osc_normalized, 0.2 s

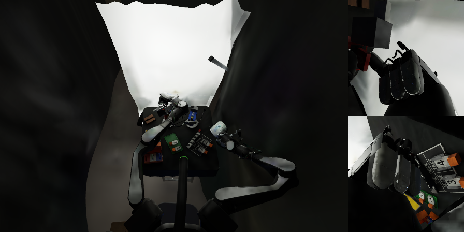R 424 -270 91, 0 1 -100, -92 -40 0, 97, tips 26 133 65, 32 7 74, 21 72 4, 37 72 -9, 51 70 -22. L 606 97 143, -1 -1 -100, 94 35 -1, 19, tips 28 -95 80, 26 -49 82, 14 -73 20, 29 -74 7, 44 -78 -6. Camera -118 18 1182, 54 2 -84, 1 -100 -1

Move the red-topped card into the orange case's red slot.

[0.000, 0.000, 0.000, 0.000, 0.000, 0.000, -1.00, 0.000, 0.000, 0.000, 0.000, 0.000, 0.000, 0.000, 0.000, 0.000, 0.000, 0.000, 0.000, 0.000, 0.000, 0.000, 0.001, -0.001, 0.002, 0.011, -0.006, 0.000, 1.00, 0.002, 0.040, -0.012, -0.003, -0.028, -0.010, 0.000, 0.000, 0.000, 0.000, 0.000, 0.000, 0.000, 0.000, 0.000]
